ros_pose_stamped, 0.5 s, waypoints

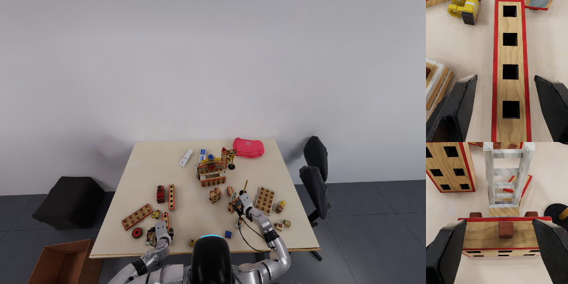R 359 -143 83, 68 50 -53, 58 -82 -3, 58. L 213 241 48, 68 21 -70, 31 -95 1, 51. Camera -61 -8 1004, 70 1 -72, 2 -100 1
right_pose: {position: {x: 0.3595, y: -0.1435, z: 0.0829}, orientation: {x: -0.837, y: -0.259, z: -0.456, w: 0.157}}
right_gripper: {position: 0.0578}
left_pose: {position: {x: 0.2134, y: 0.2414, z: 0.0484}, orientation: {x: -0.910, y: -0.145, z: -0.385, w: 0.057}}
left_gripper: {position: 0.0511}

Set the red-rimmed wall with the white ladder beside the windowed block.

right_pose: {position: {x: 0.3661, y: -0.1447, z: 0.0949}, orientation: {x: -0.826, y: -0.260, z: -0.476, w: 0.153}}
right_gripper: {position: 0.0579}
left_pose: {position: {x: 0.2128, y: 0.2393, z: 0.0488}, orientation: {x: -0.910, y: -0.145, z: -0.386, w: 0.050}}
left_gripper: {position: 0.0519}
